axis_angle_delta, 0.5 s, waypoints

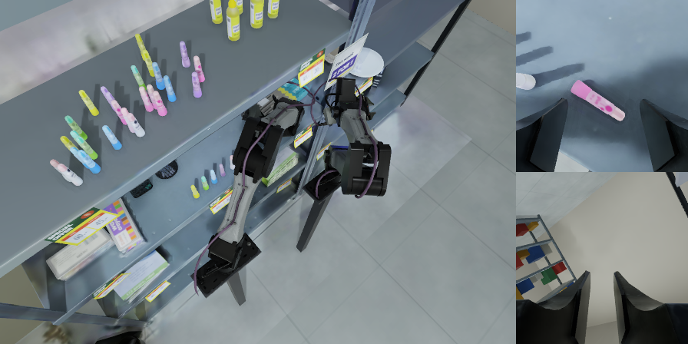R 75 -466 121, 3 -78 -63, 77 -38 51, 24. L 285 -92 49, 71 45 -54, 54 -84 1, 77. Camera -228 296 967, 37 -31 -87, -64 -77 0

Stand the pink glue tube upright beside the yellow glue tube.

right position: 0.0 0.0 0.0; rotation: 0.07 0.77 0.63 0.1; gripper: 2.4
left position: 0.2 0.5 -0.4; rotation: 0.19 0.77 0.61 1.6; gripper: 7.8
